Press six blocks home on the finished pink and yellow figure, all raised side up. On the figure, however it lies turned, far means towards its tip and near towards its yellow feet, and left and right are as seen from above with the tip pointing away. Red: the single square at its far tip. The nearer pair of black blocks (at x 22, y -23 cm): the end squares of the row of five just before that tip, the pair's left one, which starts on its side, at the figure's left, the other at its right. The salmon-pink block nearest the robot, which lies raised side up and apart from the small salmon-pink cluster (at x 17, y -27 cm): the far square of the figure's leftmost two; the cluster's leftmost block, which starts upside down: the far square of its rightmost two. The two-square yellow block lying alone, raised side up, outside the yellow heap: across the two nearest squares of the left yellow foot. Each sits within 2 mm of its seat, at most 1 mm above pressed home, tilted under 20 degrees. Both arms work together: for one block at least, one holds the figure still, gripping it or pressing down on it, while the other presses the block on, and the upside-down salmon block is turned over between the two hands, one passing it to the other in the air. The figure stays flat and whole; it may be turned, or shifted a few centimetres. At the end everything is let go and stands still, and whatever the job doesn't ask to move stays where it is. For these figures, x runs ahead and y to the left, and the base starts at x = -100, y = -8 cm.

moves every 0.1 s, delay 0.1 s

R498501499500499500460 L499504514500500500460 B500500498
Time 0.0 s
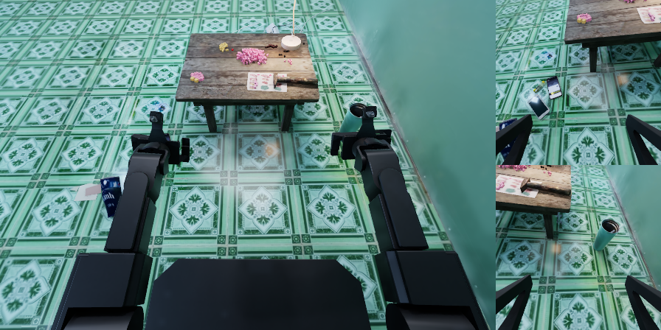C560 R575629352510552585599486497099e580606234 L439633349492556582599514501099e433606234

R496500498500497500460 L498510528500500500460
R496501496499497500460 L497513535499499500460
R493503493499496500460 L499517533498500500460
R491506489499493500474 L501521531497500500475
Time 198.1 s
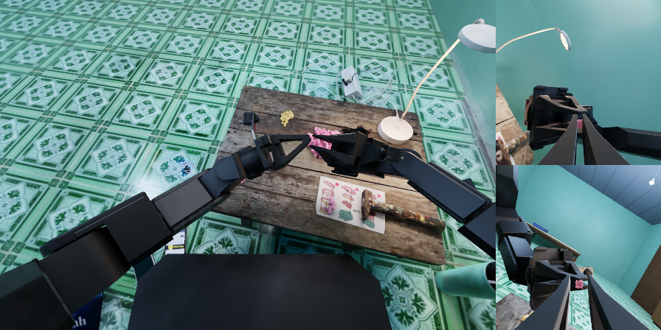C561 R531592312408460499521450584019e619580255 L530593314589460523474415455005e429597260

R505500498 L498501500
R509500497 L497501501
R510501497 L494503502500499502500
R513503495498501498500 L491505503501499504500
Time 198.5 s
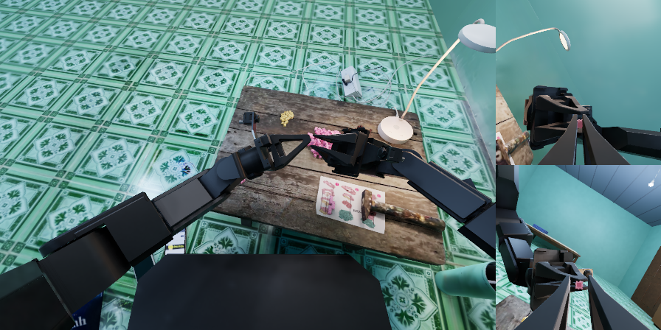C561 R532592312409459499521450584019e619579255 L530593314589460523474415455005e428597260

R511507495495503495500 L487508503503499509500
R509510493493504494500 L483512504505499513500
R505512493491505492500 L481511505507498516500
R502514495489507490500 L484512505508498518500
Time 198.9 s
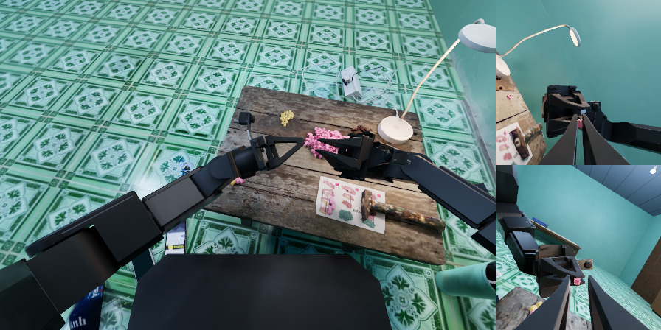C561 R534595311406467506521454586019e622578252 L527598315593472524486413453005e424595260

R501515494489507490500 L484509502508499517500
R499516494488507490500 L485511503508499519500
R499517494488507489500 L485511503508499519500
R499516494488506489500 L485511501509499518500
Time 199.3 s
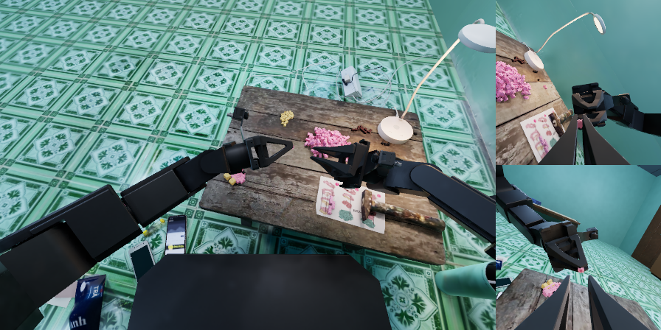C561 R533603311403485521525465590019e625577248 L522604318597496525511417445005e416590261

R500515494488507489500 L486513499508499519500
R499515494489507489500 L487514498507500519500
R498515493488507490500 L487512497508501519500
R498516494488507490500 L487513499508500519500
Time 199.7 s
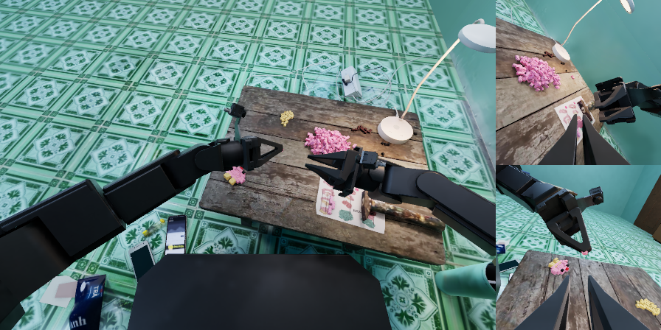C561 R531610311406507533530477592019e626577244 L518610319594520529534429438005e411586261

R498515494489507489500 L487514498507500519500
R497515494488507489500 L487515498507500519500
R496514493488507490500 L487513498507500519500
R495515494488507491500 L486514498507499520500
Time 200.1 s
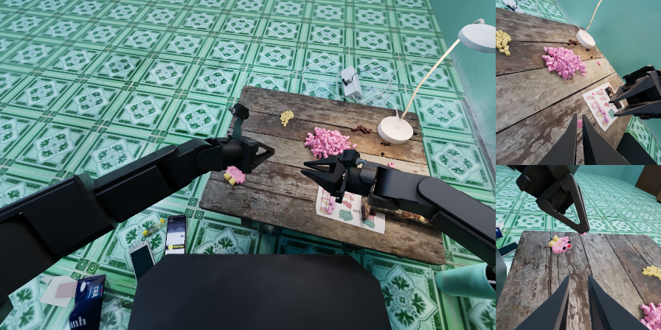C561 R531618311414531541539486591019e626578242 L513616321584542534554447434005e408583263

R493516492488506491500 L487513499507500519500
R490516492488506491500 L488514498507501518500
R489515491488506492500 L486515500507500519500
R489517490488506492500 L486516498506499519500
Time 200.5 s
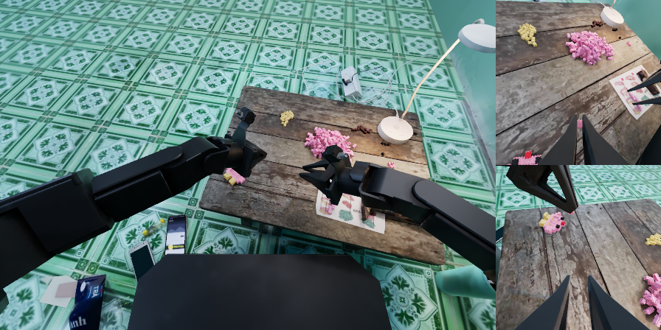C561 R532625312427552545548493587019e624580242 L508622322568561541567471432005e408581266

R490514490489505493500 L488514498506500518500
R490511491491504495500 L491514497506501517500e505494512
R492508492494502497500 L492514497505501514500
R493506493496501498500 L495515494502502512500
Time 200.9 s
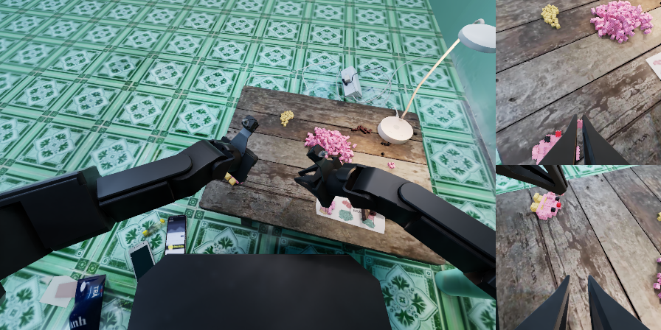C561 R530630311438565543555498583019e620584242 L502628323549573548574495433005e409579269

R496503494 L496515493500502508500
R496500495 L497513494500502505500
R497501495 L495511497500501503500
R497501495 L495511497
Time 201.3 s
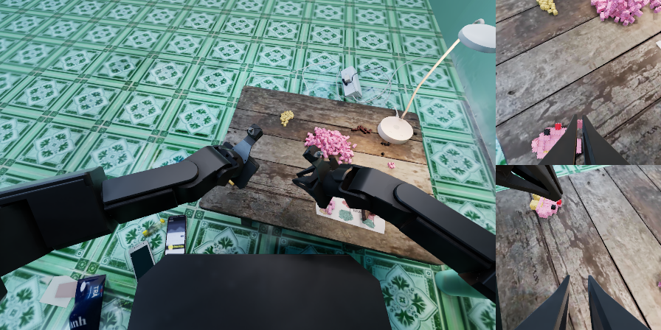C561 R529631310440567543557498582019e619585243 L501632320544576548573501431005e410579270

R497501495 L493512496498500502500
R498501495 L492512494497500503500
R499502496 L491514493497500503500
R499502497 L491515492497501503500
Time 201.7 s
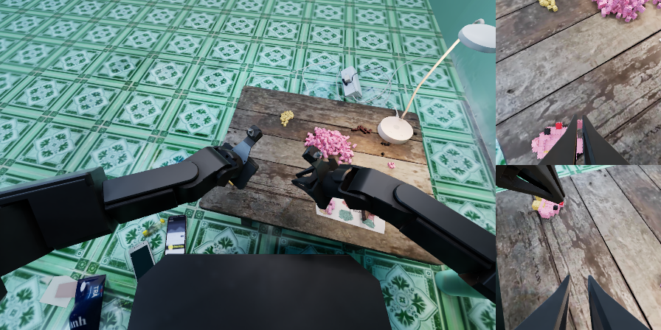C561 R529631309439567542556499583019e619585243 L501633320543577547572501431005e410579270

L491514492497501503500
L490512494497500502500
L490512494497500502500
L488513495498499503500
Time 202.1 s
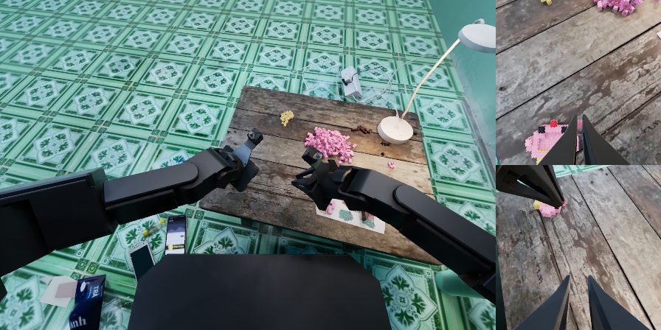C561 R529631309439568542556499583019e619585242 L501635319544578544571500430005e410579270

L487513495498499503500
L487513494498500503500
L487512495498500503500
L488511496498500503500
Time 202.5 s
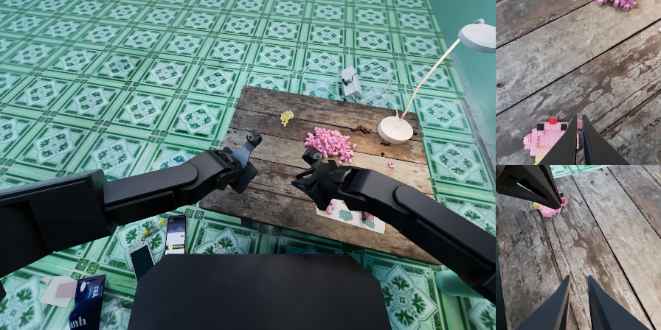C561 R529631309439568542556499583019e619585242 L500636318544579544571500430005e410579270

L490510496498499503500
L490510497498499503500
L491509496
L491509496
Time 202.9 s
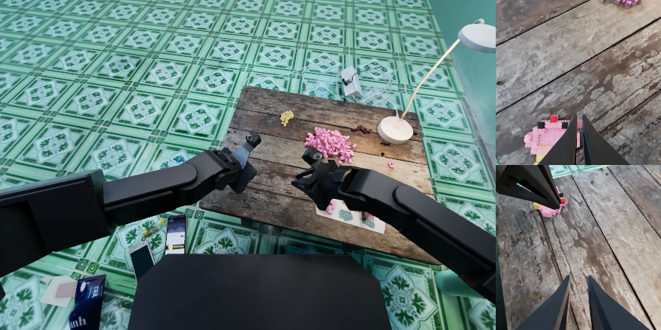C561 R529631309439568542556499583019e619585242 L500637318543579543571500430005e410579270

L492506498
L495505499
L498503499
L499502498
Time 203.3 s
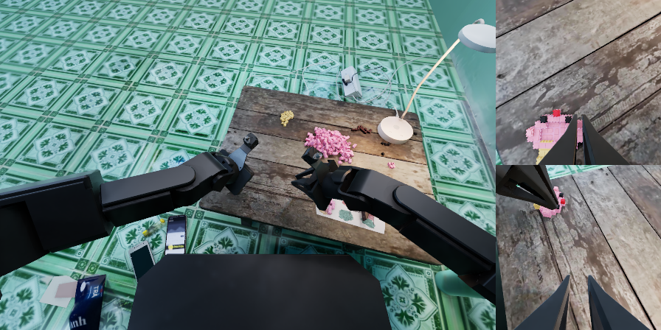C561 R529631309439568542556499583019e619585242 L498638317541580543571500430005e409579270

L500501499
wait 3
L499501499
L498503498
L497504497
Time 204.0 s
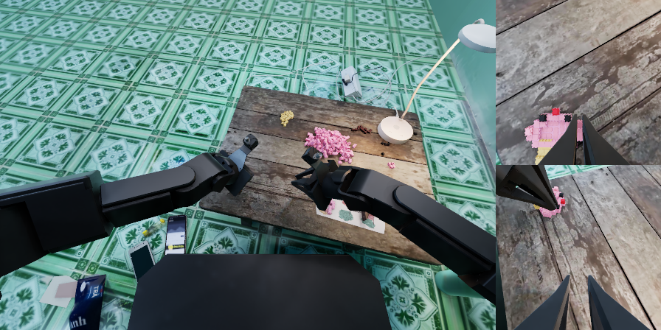C561 R529631309439568542556499583019e619585242 L498639317541581542571500430005e409579269

L497504497499500501500
L498504498
L498504498499500501500
L498504498
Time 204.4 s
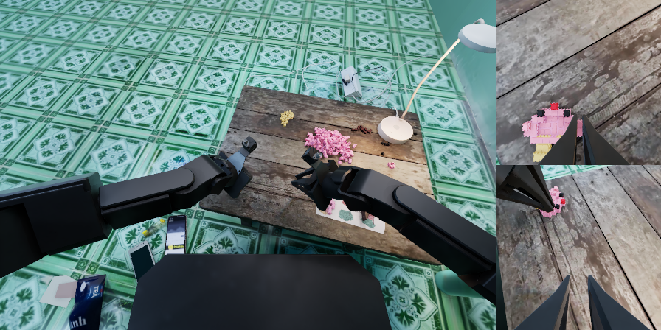C561 R529631309439568542556499583019e619585242 L497640316541581541571500430005e409579269

L498504498
L498503499
L498503499
L498503499
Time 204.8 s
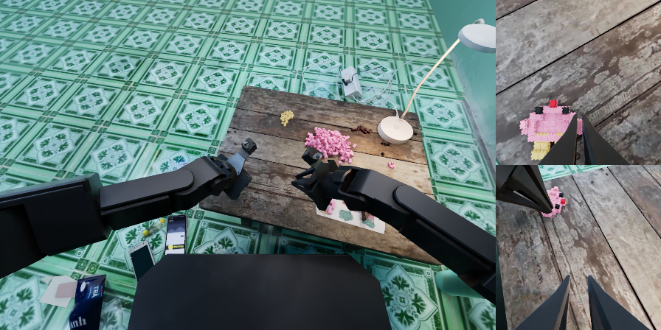C561 R529631309439568542556499583019e619585242 L496641315540582541571500430005e409579269

L498504499499500500500
L498504499
L498503500
L498503500
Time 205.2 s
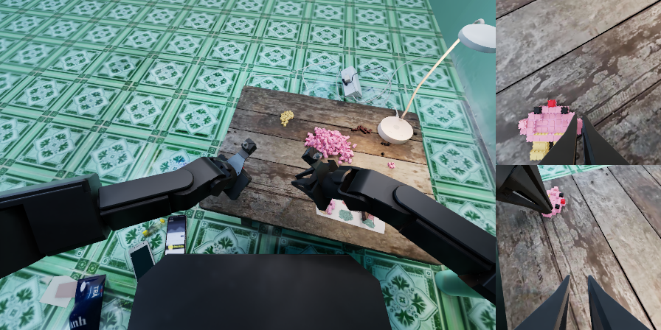C561 R529631309439568542556499583019e619585242 L496641315541582540571499430005e408579268

L498503500
L498503500
L498503500
L498503500
L498503500
L498503500
L498503500
L498503500
L498503500
L498503500
L498502500
L498502500
L498502501
L497502501
L497502502
L496502502
L496502503501499502500
L495502503
L495503502
L495504501
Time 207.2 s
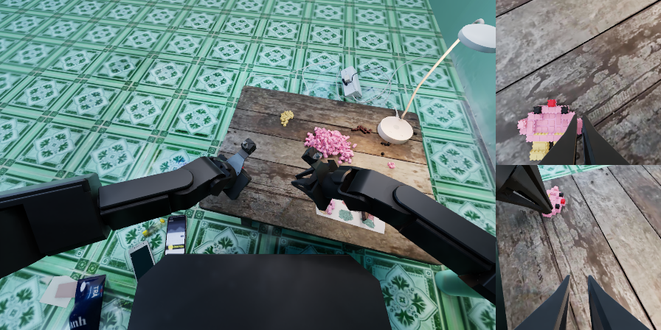C561 R529631309439568542556499583019e619585242 L496641315541582540571499430005e408579268

L495505500500500502500
L494506499
L494506500
L494506500
L494506500
L494506500
L494506500
L494506500
L494506500
L494506500
L494506500
L494506500
L494506500
L494506500
L494506500
L494505500
L495504502
L495504502
L494504502
L493504503
L493504504
L492504504501498502500
L492504505501498502500
L492504505
L491504505
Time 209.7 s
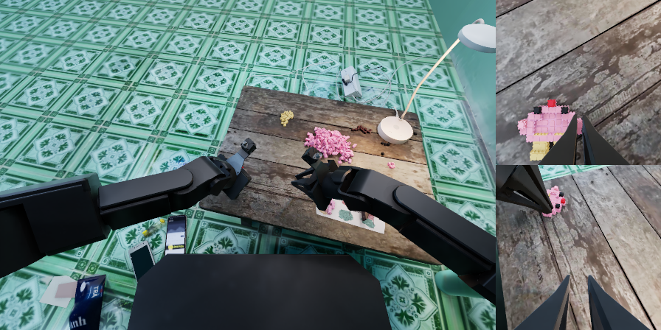C561 R528631309439568542556499583019e619585242 L496641315541582540571499430005e408579268

L491505504500498503500
L490506503500498503500
L490507503500498503500
L491507502
L491507501
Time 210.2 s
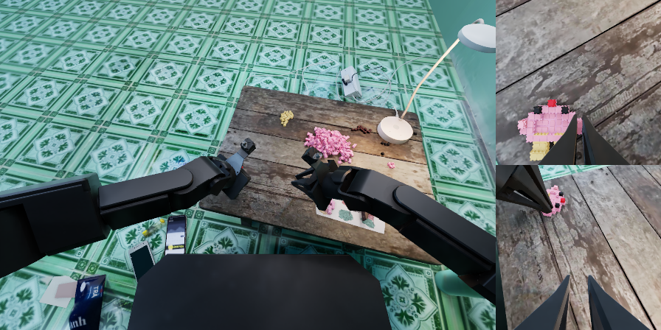C561 R528631309439568542556499583019e619585242 L496641315540582540571499430005e408579268

L491507501
L491507501
L492507501
L491507501
L492507501
L491507501
L491507501
L491507501
L492507501
L491507501
L491507501
L492507501
L499497505501500500500
L506488509503501498500
L506488509503500498510
L505489508503500498510
L506490506502501498507
L506491506
L505491507
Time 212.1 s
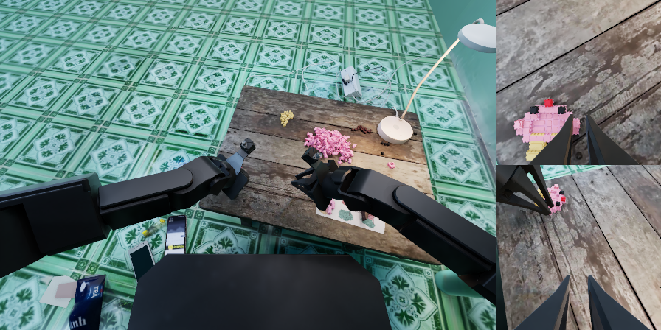C561 R528631309439568542556499583019e619585242 L496642315540582540571499430014e408579269

L505490507503500499500
L505491506
L507492503
L505493502
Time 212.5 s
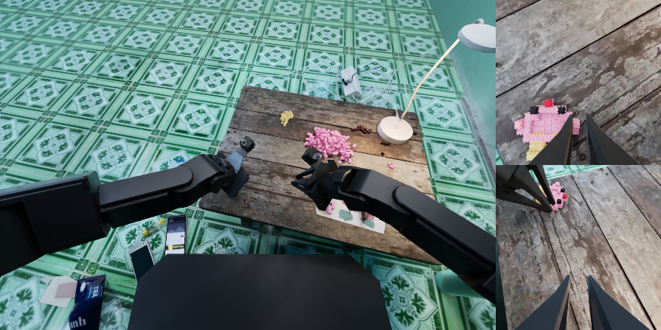C561 R528631309439568542556499583019e619585242 L495641317540582541572500430014e408579269

L504495502
L503497501
L503498500
L503498499
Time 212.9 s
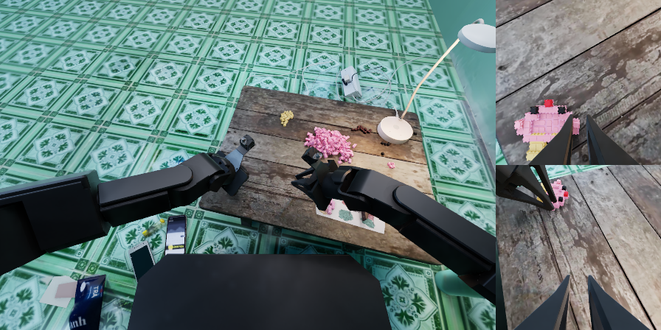C561 R528631309439568542556499583019e619585242 L495640317540582541572500431014e408578269

L503498499
L503498499
L502499500
L502500500
